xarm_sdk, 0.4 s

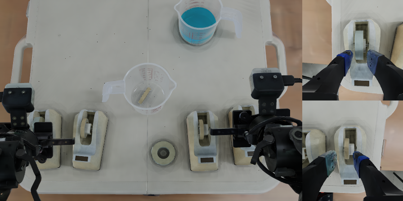R 313 -171 84, 42 2 -91, 3 -100 0, 22. L 297 225 66, 42 10 -90, 4 -99 -10, 21. Camera 157 -10 733, 29 3 -96, 0 -100 -3
right.set_servo_cartesian([313.0, -171.0, 83.9, -179.9, -24.8, 2.0])
right.set_gripper_position(204)
left.set_servo_cartesian([296.9, 224.7, 66.2, -173.8, -24.6, -0.4])
left.set_gripper_position(192)

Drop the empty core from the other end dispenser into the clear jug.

right.set_servo_cartesian([311.2, -170.8, 68.2, -179.8, -24.7, 1.7])
right.set_gripper_position(200)
left.set_servo_cartesian([296.5, 222.6, 102.2, -173.9, -24.6, -0.3])
left.set_gripper_position(199)
